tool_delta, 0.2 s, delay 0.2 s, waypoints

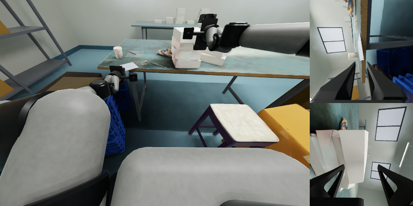R 227 104 602, -10 19 98, -2 -98 19, 89. L -186 287 535, 11 21 97, -2 98 -21, 28. Base. Camera 304, 1 73 69, 100 -2 0

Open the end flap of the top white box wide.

R495493515502500500500 L504500499500500500499 B500500500
